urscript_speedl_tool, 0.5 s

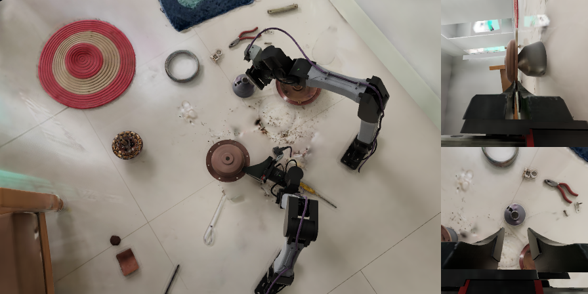R 137 1237 542, -60 72 35, 50 0 86, 55. L 104 1319 188, -87 8 49, 4 99 -9, 4. Camera 1391, 0 98 21, 100 0 0

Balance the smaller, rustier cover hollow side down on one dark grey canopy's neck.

speedl(in_tool([0.000, 0.000, 0.000, 0.00, 0.00, 0.00]), a=5) # right
rq_move(93) # right
speedl(in_tool([-0.001, 0.001, 0.001, 0.01, 0.00, 0.00]), a=5) # left
rq_move(255) # left
